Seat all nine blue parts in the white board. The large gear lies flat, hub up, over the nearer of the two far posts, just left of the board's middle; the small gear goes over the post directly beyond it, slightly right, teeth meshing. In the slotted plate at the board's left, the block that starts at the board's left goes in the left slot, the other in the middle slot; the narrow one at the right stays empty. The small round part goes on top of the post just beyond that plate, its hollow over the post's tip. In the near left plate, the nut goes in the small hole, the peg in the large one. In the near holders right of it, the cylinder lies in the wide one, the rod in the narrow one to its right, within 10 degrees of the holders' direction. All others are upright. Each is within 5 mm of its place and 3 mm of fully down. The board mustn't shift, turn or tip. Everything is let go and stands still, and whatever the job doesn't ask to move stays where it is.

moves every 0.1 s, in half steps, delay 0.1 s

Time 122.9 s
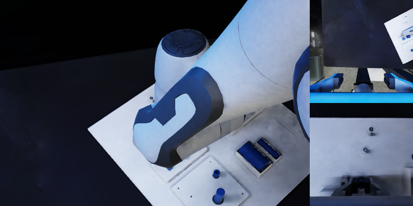C556 R514683351499600502576499565012e551544286 L436613281501600496597500523078e465525172

R473448466
R479462468495502497490
R485480471495504495490
R489492477495506495490
R490500481497506495490
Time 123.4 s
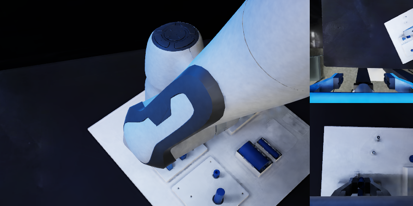C556 R509676348498600502574500567012e551540282 L436613281501600496597500523078e465525172

R492504483497508495490
R493502488497508495490
R494506492499506496490
R495512495499506496490
R497514497499506496490
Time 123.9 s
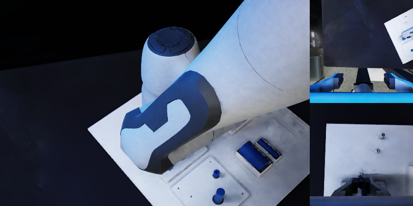C556 R508677345499600501574500567012e551540281 L436613281501600496597500523078e465525172

R498512500499506498490
R498506501500506498490
R495502503500506498490
R495500505500506498490
R495500505500506498490
